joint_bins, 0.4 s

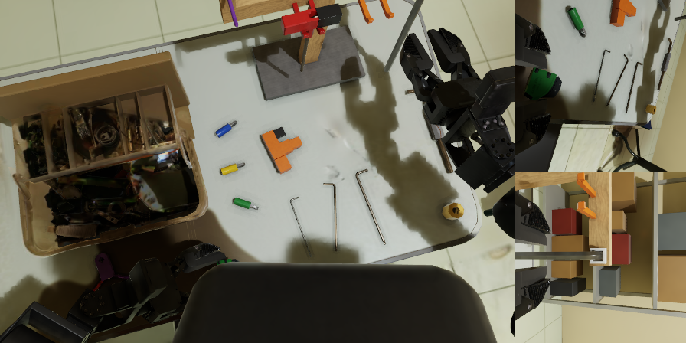R joints 34 -52 -6 -128 -47 0 -27, 467 -348 170, 98 -1 -17, -1 -100 1, 26. L joints 46 55 -2 -140 16 21 -40, 161 85 35, 9 -81 -58, -96 -23 17, 37. Camera 156 24 780, 23 -5 -97, -23 -97 0

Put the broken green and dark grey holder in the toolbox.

128 128 128 128 128 128 128 81 138 125 151 120 145 141 128 0
